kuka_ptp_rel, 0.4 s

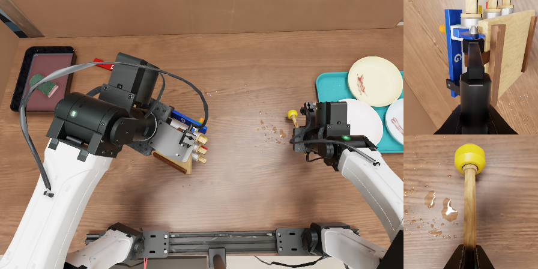R joints 0 78 39 -26 0 0, 298 -249 80, 42 0 -91, 1 -100 0, 9. L joints -22 78 89 -79 3 97, 260 136 284, 32 -19 -93, -80 47 -37, 17. Camera 63 38 795, 33 2 -95, -2 -100 -3

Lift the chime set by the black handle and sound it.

R: PTP_REL {A1 0.15, A2 0.26, A3 0.33, A4 2.79, A5 -6.57, A6 -7.65}
R: GRIP(0.0)
L: PTP_REL {A1 0.20, A2 -0.24, A3 0.00, A4 0.00, A5 0.05, A6 0.15}
L: GRIP(0.0)
